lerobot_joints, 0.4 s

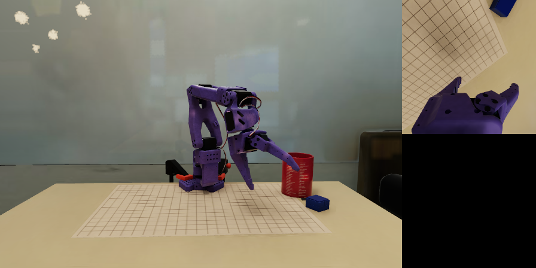R joints -35 -21 30 63 29, 165 117 69, 24 17 -95, 45 85 27, 77. Camera 657 56 213, -99 -8 -12, -8 100 0
{"j1.pos": -34.8, "j2.pos": -21.3, "j3.pos": 30.2, "j4.pos": 63.1, "j5.pos": 28.9, "grip.pos": 67}

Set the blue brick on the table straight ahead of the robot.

{"j1.pos": -55.5, "j2.pos": 15.0, "j3.pos": -11.0, "j4.pos": 80.8, "j5.pos": 54.5, "grip.pos": 54}
